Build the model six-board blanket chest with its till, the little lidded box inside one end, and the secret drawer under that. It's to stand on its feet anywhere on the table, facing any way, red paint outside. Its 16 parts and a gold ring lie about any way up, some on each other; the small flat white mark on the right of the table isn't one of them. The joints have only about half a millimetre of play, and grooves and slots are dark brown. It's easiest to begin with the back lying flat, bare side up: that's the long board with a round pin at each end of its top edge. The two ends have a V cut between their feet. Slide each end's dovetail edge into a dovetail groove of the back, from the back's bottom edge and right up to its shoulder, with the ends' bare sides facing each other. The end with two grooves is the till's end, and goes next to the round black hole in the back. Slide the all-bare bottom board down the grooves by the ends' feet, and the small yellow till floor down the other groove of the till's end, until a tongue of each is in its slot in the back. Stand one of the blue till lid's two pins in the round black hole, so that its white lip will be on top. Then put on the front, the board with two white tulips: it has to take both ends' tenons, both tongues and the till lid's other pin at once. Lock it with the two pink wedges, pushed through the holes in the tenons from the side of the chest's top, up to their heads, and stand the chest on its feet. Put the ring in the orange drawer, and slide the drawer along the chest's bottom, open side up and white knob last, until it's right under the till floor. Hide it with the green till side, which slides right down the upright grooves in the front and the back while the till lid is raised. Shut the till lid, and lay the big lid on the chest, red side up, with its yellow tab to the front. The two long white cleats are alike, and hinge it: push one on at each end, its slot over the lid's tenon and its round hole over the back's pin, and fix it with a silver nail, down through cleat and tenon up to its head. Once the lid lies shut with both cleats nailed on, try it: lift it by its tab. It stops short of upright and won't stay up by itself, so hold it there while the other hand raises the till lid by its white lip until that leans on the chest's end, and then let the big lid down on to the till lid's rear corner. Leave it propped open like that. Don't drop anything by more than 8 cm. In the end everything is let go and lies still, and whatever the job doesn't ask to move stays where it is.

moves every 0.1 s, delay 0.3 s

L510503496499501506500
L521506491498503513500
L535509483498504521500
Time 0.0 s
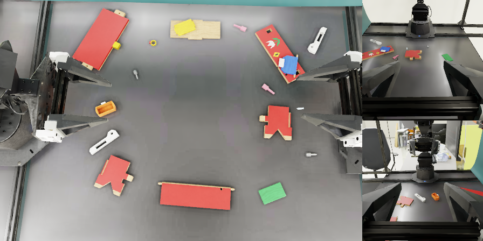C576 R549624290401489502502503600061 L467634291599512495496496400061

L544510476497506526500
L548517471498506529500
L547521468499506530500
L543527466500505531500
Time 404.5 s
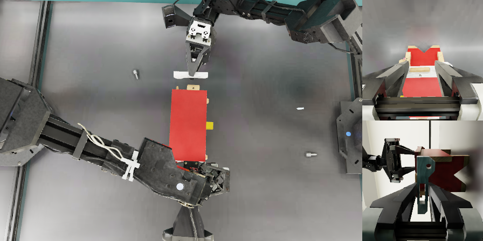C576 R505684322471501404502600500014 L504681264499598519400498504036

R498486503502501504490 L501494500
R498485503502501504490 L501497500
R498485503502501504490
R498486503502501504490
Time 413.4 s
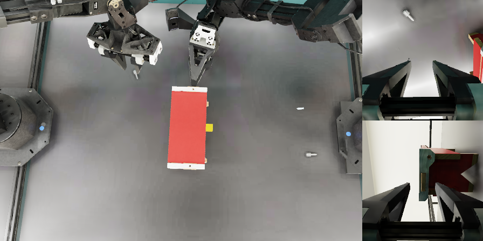C576 R506681318469501405500600501036 L470675325502598481594492468029

L494538508495478504500
L497532499496489503500
L499521493497497502500
L498513493
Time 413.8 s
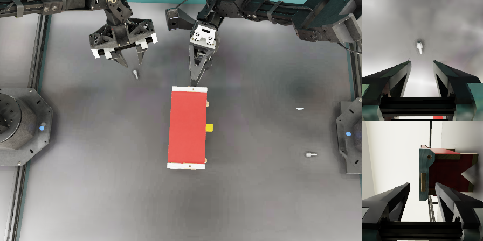C576 R506681318469501405500600501036 L468692336509597478596497528029

L498508493
L498508493
L498507493
L498507493
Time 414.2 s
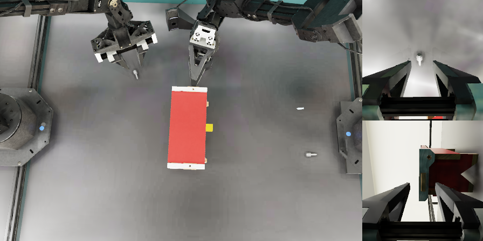C576 R506681318469501405500600501036 L467696337510597477594498534029

L499505495
L500503496
L500501497
L500501497
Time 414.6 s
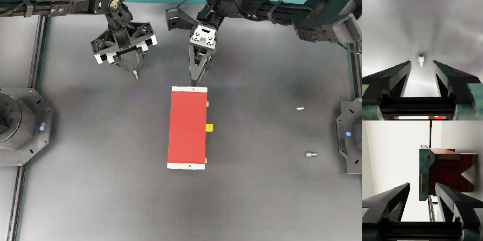C576 R506681318469501405500600501036 L467698336509597476594499534029

hold
hold
hold
hold
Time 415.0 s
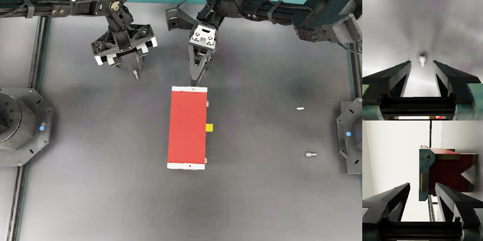C576 R506681318469501405500600501036 L467698335509597475594500534029

L501503500
L501506499
L502507499501499499500
L501507498
L501506499
L501506498
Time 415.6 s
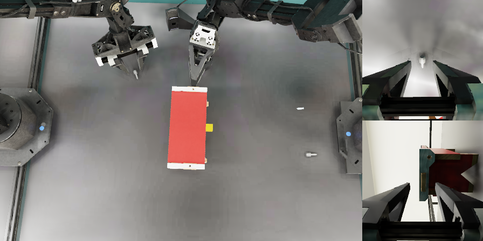C576 R506681318468501405500600501036 L467699335509597475594500534029

L501506499
L502506499
L501504499
L500502499
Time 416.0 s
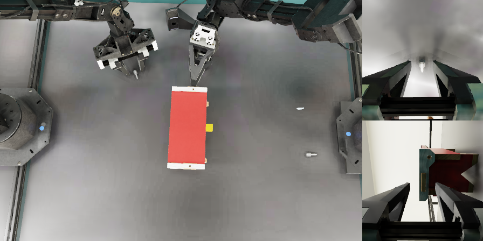C576 R506681318468501405500600501036 L467702334510597476594499535029

hold
hold
hold
hold
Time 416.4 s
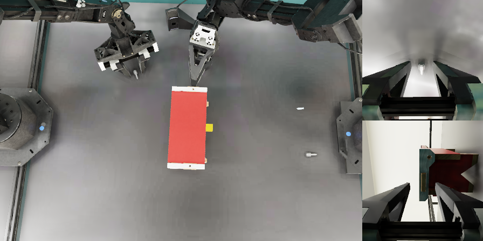C576 R506681318468501405500600501036 L468703334510597476594499535029

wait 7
L500500500500500500471
L500500500500500500471
L500500500500500500485
L500500500500500500494
L500500500500500500494
L500500501500500500494
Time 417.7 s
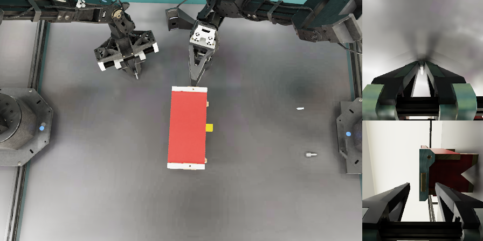C576 R506681318468501405500600501036 L468703334510597476594499535007

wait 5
R491498502510499502514
R482495503520499504514
R469486509532500508508
R461477510539501511500
R463462515539507506500 L502491502502501499494
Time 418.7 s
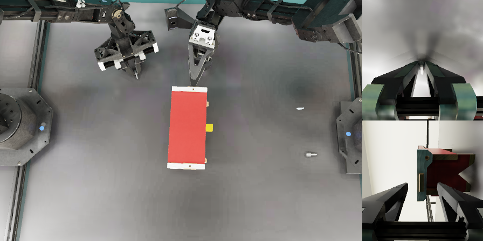C576 R505682319469507405500600507045 L468703334510597476594499535007

R468451518536513500500 L503482505505503498494
R496453513518520484500 L510472514515508492494
R520462504500526472500 L518463523524512486494
R538476494488529465500 L526452526533518480494
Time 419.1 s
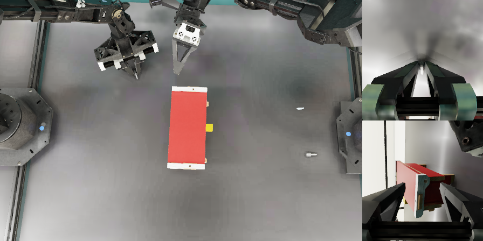C576 R495676324464543417498588547049 L467703334509597476594500534007

R546485491483529464500 L529444527539522478494
R547491491482530464500 L532433522542524476494
R545495489482531464500 L533425516542525475494
R535505495485533465500 L533422506541527475494
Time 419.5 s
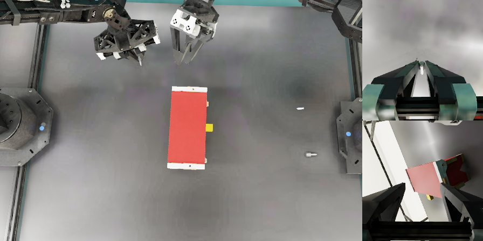C576 R502664323460557428544581539049 L473692342523597502596477515007

R527513501487534465500 L533423498540527476494
R510521514493532471500 L535436486540531479494
R497526523498530477500 L538450477540533481494
R492522523501523485500 L540480464537537486494
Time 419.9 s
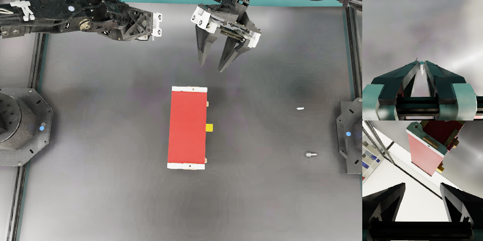C576 R516663320459560431584553496049 L484669347554577533583454469007

R493518519502516490500 L542500455536539489494
R496513511501508494500 L537518444532540490494
R498511506500504496500 L530524436529540490494
R498508504 L519521438522535490494
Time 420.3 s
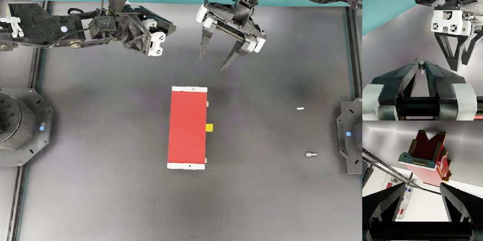C576 R516669326455568443589530465049 L497657340582547533551467420007

R499509503 L511519444516529490494
R498508503 L505517465509518493494
R498508503 L503515483503508496494
R499505502 L501509494500503498494
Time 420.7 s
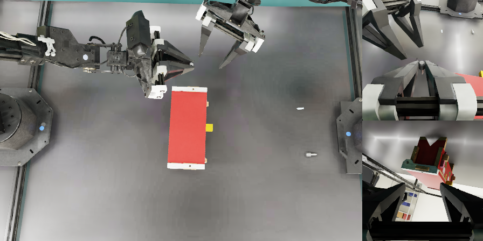C576 R516670327454570445588527461049 L506665320595531505507495400007

R499502503 L500502497
R499502501 L500499498
L500498498
R499499501 L500498499
